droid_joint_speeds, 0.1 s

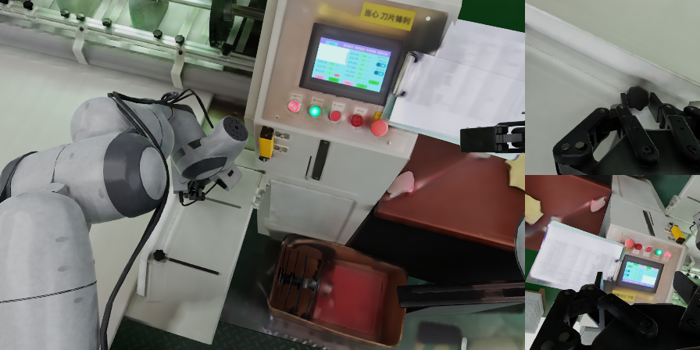R joints -5 -62 -8 -160 -4 126 -10, 349 -302 649, 47 -1 -88, -1 100 -1, 88. L joints 4 71 -15 -90 64 132 24, 557 212 19, -6 47 -88, 99 11 -1, 33. Camera 110 16 1098, 41 -2 -91, -5 -100 0

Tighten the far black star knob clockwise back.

[0.00, 0.00, 0.00, 0.00, 0.00, 0.00, 0.00, 0.00, 0.00, -0.10, 0.06, -0.25, 0.57, 0.25, 0.15, 1.00]
